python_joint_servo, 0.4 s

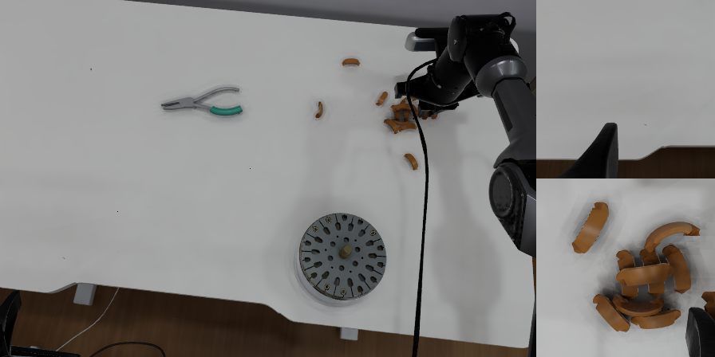R joints 7 147 -123 -1 66 1, 510 -240 49, 4 -1 -100, 12 -99 1, 10. L joints 1 0 -28 3 72 1, 90 322 279, 74 6 -68, 3 -100 -5, 100. Camera 84 -7 787, 33 4 -94, 12 -99 0
right.servo_j([0.125, 2.570, -2.143, -0.010, 1.146, 0.017])
right.gripper.move(0.010)
left.servo_j([0.010, 0.008, -0.495, 0.061, 1.261, 0.016])
left.gripper.move(0.100)

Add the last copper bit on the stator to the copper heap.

right.servo_j([0.115, 2.605, -2.161, 0.005, 1.123, 0.039])
right.gripper.move(0.000)
